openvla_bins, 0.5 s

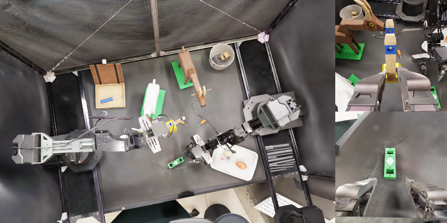R 97 222 1281, -69 46 56, -48 -87 13, 50. L -7 63 1058, 63 -21 75, 40 91 -9, 13. Camera 1346, 1 -15 -99

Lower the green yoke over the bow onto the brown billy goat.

128 128 128 128 128 128 175 127 93 173 120 104 146 0
